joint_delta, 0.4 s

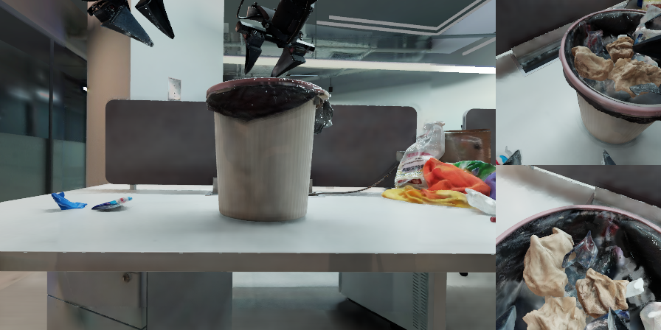R joints 27 116 125 -43 -2 1, 511 -25 302, 70 42 -58, 49 -87 -4, 60. L joints -15 84 89 -33 15 9, 422 161 335, 75 -45 -49, -51 -86 1, 53. Camera -47 -18 112, 100 3 -1, 3 -100 2

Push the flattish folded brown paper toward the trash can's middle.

R526643676453519524499 L500500500500500500501
